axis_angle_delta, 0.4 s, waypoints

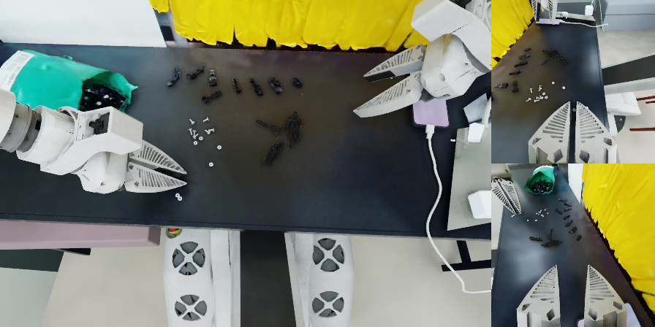R 554 -196 70, 19 46 -87, 92 -38 0, 69. L 421 151 20, 2 -56 -83, -100 -3 0, 11. Camera 236 29 549, 37 0 -93, -3 -100 -1

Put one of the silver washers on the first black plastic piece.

right position: -0.1 0.0 -0.1; rotation: 0.40 0.87 0.29 0.2; gripper: 6.9
left position: -0.1 0.0 -0.2; rotation: -0.89 -0.44 0.13 0.2; gripper: 1.2
